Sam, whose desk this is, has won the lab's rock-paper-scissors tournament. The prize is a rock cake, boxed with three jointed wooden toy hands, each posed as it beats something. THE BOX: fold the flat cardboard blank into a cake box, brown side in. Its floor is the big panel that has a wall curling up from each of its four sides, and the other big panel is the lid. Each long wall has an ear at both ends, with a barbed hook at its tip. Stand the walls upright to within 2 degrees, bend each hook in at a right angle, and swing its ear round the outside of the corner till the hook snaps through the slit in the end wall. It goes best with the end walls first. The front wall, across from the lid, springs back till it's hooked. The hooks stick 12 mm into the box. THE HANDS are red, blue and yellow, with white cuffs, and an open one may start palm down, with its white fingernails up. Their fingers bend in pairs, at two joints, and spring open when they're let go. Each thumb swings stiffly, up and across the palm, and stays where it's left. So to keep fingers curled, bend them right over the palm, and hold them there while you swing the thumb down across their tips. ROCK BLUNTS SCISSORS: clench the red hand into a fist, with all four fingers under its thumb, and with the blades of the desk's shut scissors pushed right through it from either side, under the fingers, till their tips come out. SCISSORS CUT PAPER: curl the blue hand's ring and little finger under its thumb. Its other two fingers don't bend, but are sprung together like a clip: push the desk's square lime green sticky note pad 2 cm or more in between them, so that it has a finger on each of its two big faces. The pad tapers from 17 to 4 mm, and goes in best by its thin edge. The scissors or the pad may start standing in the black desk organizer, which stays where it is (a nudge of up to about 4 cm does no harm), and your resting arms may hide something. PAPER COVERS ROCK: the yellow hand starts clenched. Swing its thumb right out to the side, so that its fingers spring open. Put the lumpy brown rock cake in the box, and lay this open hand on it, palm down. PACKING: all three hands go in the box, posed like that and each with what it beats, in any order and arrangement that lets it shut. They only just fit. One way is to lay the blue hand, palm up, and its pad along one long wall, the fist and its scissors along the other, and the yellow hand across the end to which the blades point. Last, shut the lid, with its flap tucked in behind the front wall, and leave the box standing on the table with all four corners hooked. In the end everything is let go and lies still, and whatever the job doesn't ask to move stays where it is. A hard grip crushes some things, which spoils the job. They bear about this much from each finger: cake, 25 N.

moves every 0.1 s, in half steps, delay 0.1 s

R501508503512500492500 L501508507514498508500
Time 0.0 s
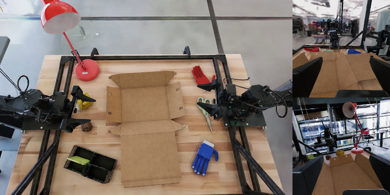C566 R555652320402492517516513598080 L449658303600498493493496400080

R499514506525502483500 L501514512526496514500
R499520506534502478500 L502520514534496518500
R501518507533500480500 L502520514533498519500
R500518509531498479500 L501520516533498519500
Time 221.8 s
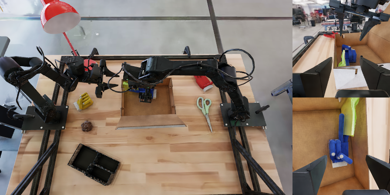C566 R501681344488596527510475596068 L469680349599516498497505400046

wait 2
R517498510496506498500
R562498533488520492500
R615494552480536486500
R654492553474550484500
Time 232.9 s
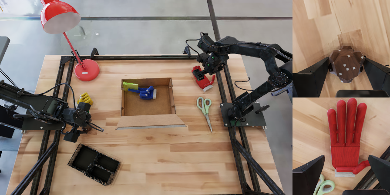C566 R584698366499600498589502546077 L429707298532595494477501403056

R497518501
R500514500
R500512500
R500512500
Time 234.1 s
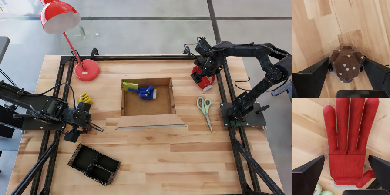C566 R583704367499600498589502546077 L429707298532595494477501403056

R500510500
R500512500
R501510498
R501510498
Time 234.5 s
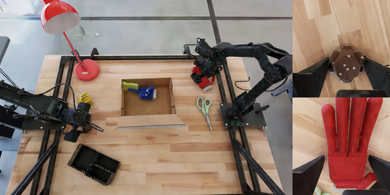C566 R583706367499600498589502546077 L429707298532595494477501403056

R501508498
R500504500500500500460
R500502500500500500460
R501502498498500499460
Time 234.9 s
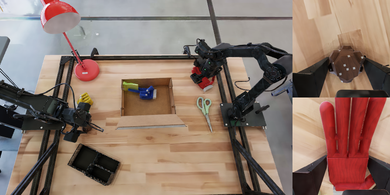C566 R583707367499600498589502546063 L429707298532595494477501403056

R501502498498500499460
R500502500500500500460
R500500500500500500460
hold
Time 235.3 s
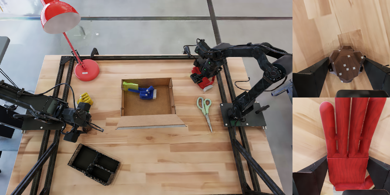C566 R583707367499600498589502546060 L429707298532595494477501403056

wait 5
R500494500 L500488500
R500488500 L500476500
R500486500 L502468501
R500484500 L500470500
R500482500 L501470498
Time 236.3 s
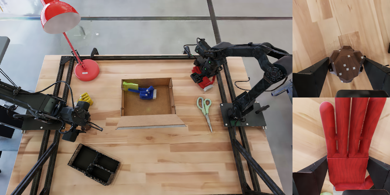C566 R583706366500600497589502546060 L429702298532595494477501403056

R499488502 L501482498
R498488504 L500480500
R499486502 L500476500
R497484501 L502472501
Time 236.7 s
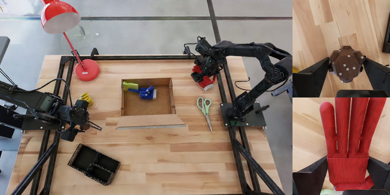C566 R583703367500600497589502546060 L429698298532595494477501403056

R500486500 L500476500
R499486502 L500478500
R499486502 L502478501
R499490502 L503482499
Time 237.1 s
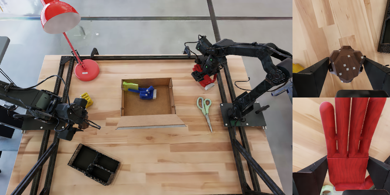C566 R583701366500600497589502546060 L429694298532595494477501403056

R499492502 L503484499
R499490502 L500486500
R499490502 L500486500
R499490502 L500486500
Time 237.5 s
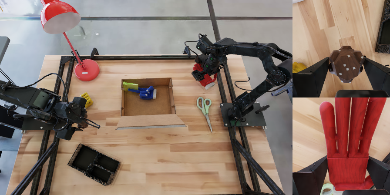C566 R583700366500600497589502546060 L429690298532595494477501403056

R499492502 L500488500
R499492502 L502490501
R499492502 L500490500
R500492500 L500490500
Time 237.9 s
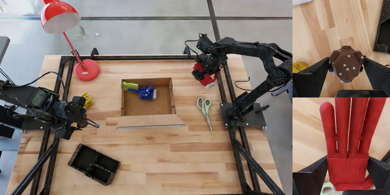C566 R583698366500600497589502546060 L429688298532595494477501403056

R499492502 L501488498
R499492502 L501488498
R499492502 L500488500
R499492502 L502490501
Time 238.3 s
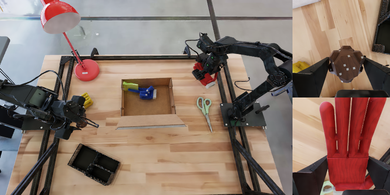C566 R583698366500600497589502546060 L429687298532595493477501403056

R499492502 L502490501
R499494502 L502488501
R500494500 L500492500
R500496500
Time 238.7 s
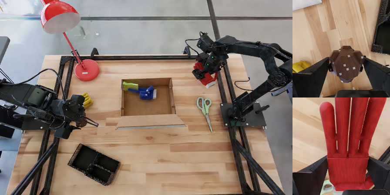C566 R583697366500600497589502546060 L429684298532595494477501403056

hold
hold
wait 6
L504494500
L517486501
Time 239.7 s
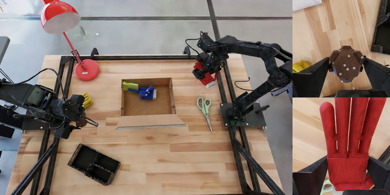C566 R583696366500600497589502546060 L429684298532595494477501403056

L535472501500502500500
L556458503500504500500
L574452507499506502500
L591450513
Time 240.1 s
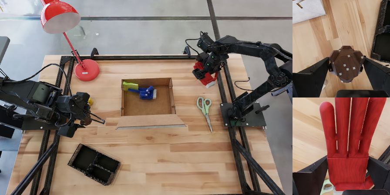C566 R583696366500600497589502546060 L438678299531595493476501403056

L603454521500504500500
L609462530500506500500
L613472541
L612480549501506498500
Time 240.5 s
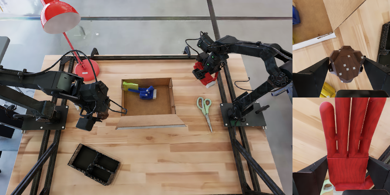C566 R583696366500600497589502546060 L459670304530595492473501404056

L604492552
L592500553500504500500
L575504547498504499500
L555506538
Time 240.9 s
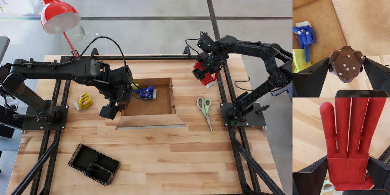C566 R583696366500600497589502546060 L477669313530595492470501404056

L533504524
L514502508
hold
hold
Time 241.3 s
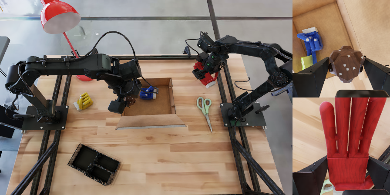C566 R583696366500600497589502546060 L484670319531595490469500405056

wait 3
L508500502501502498500
L536500508502508495500
L570502515502514490500
L598506521503520488500
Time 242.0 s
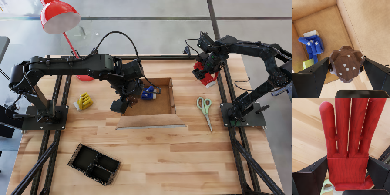C566 R583696366500600497589502546060 L489670320532594490466501406056

L611516527504524486500
L615522528506526483500
L608530529506524483500
L596532526505522485500
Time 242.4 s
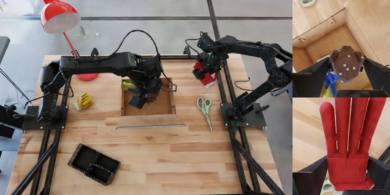C566 R583696366500600497589502546060 L511675325539591486452508413056

L571530522503518488500
L543518513503512493500
L517506506502504496500
L506500501
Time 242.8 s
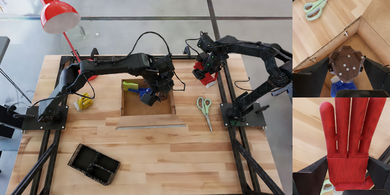C566 R583696366500600497589502546060 L522680329543589484443513419056

hold
hold
hold
L500528500
L500558500
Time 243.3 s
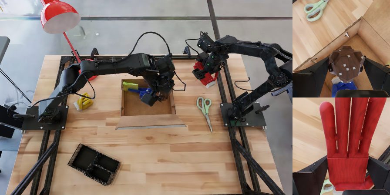C566 R583696366500600497589502546060 L523680329544588484443513419056

L500566500
L501558498
L500550500
L500544500
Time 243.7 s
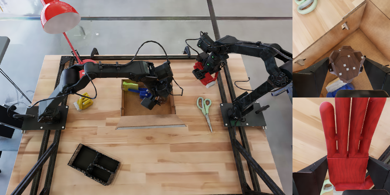C566 R583696366500600497589502546060 L523693329544588484443513419056

L500536500
L500520500
L500518500
L500518500
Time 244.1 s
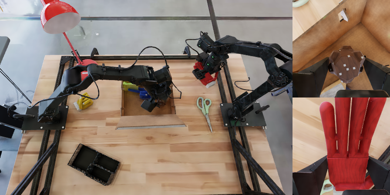C566 R583696366500600497589502546060 L523699329544588484443513419056

L500518500
L500514500
L500512500
L500510500
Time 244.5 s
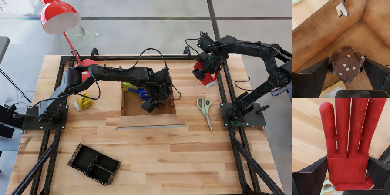C566 R583696366500600497589502546060 L523702329544588484443513419056

L500510500
L500510500
L500510500
L500506500500500500514
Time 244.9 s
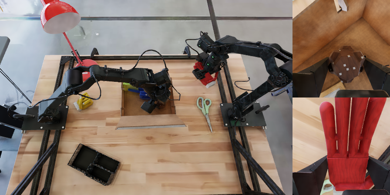C566 R583696366500600497589502546060 L523704329544588484443513419056

L500502500500500500511
L500502500500500500507
hold
hold
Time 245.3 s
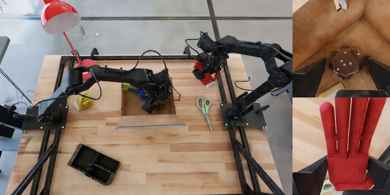C566 R583696366500600497589502546060 L523704329544588484443513419066

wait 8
L500466500
L500432500
L502412501
L502414501
L500416500
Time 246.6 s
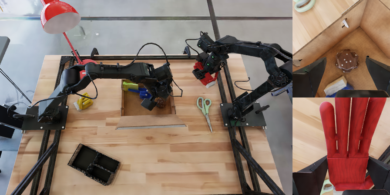C566 R583696366500600497589502546060 L523692329544588484443514419066

L500416500
L500448500
L500482500
L500504500
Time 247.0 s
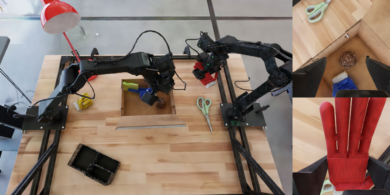C566 R583696366500600497589502546060 L523679329544588484443514419066

hold
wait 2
L500494496
L498476481501498498500
L493450462502498495500
